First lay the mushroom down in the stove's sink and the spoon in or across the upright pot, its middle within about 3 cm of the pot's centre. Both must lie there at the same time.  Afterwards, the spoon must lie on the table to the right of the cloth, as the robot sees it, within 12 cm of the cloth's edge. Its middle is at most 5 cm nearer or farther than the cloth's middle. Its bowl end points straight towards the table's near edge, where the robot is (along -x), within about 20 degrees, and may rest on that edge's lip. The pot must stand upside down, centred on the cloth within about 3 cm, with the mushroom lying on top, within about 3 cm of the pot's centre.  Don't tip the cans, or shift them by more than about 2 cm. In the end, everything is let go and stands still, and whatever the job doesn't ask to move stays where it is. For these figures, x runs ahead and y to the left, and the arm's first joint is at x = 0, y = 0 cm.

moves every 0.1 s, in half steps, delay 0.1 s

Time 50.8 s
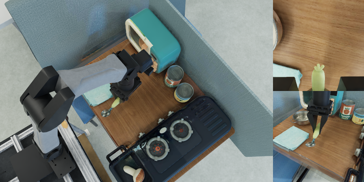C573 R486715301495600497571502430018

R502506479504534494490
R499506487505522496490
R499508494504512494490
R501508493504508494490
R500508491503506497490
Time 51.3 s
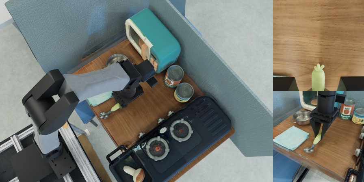C573 R486719299495600498562501421018

R502508490
R502510490
R500514491
R498514490
R498510490
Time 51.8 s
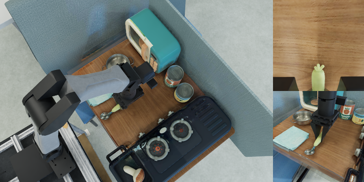C573 R487721299497600499561501421018

R497508488
R498506490
R498506490
R498506492
R498506490
R497504493
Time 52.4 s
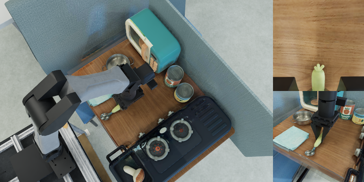C573 R487722298497600499560501420018

R498502496
hold
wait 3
R500498500500500500522
R500498500500500500522
R500498500500500500521
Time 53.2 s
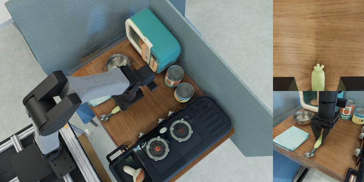C573 R487722297497600499560501420039

hold
hold
hold
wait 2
R496460506505500496500
R492420512507502490500
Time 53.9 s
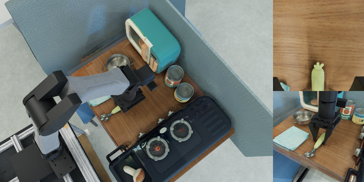C573 R486722297496600499560501420040

R491410528518504476500
R499418547528508461500
R486444551530508455506
R469466543526510462506
R460482542523512463507
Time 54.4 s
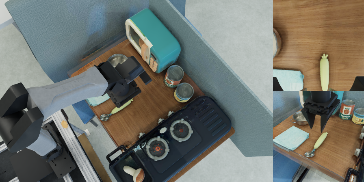C573 R484708303519597516557502418045

R460488547523514463500
R457496550522516461505
R459502550523518459500
R460506547523520459505
R464506541520522458500
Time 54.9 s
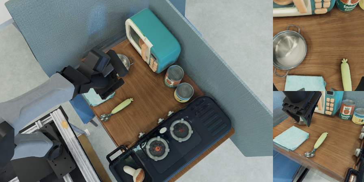C573 R476707315543585530555502416049

R469506538520524458506
R473504537521524455500
R486500517514520467500
R490502511510520469500
R491506515510518469500
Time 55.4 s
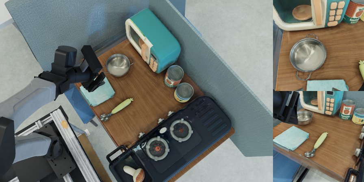C573 R469708325565565538549502413054

R482510519508514470500
R491510504502512479500
R495506502502512481506
R494504507505510482506
R486508508503506483500
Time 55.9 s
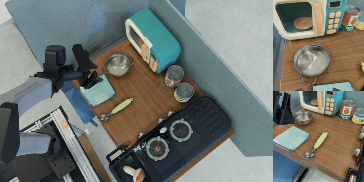C573 R467709329577552537543501410058

R487510506501506484500
R489508505501506484500
R490506507503506483500
R489506505502504486500
R491506500499502489500
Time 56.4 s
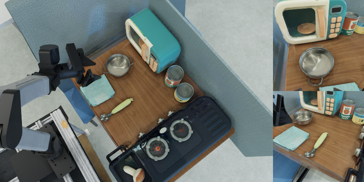C573 R465709332583542537541501409059

R494506496498502495500
R494506496
R493506499
R493508499
R493508499
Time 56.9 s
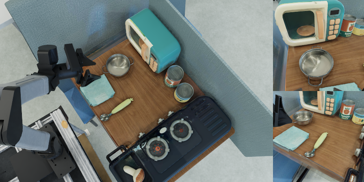C573 R465709332585539536539500408059

R494506501
R496502500
hold
hold
hold
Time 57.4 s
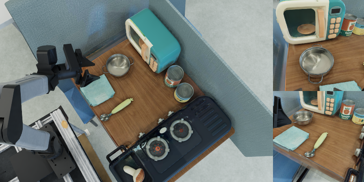C573 R464710332584540536540499408059

R510514513500504500500
R519526522500506500500
R523526527502506499500
R530504532506506499495
R535490533509504500495
R534488531506502499500
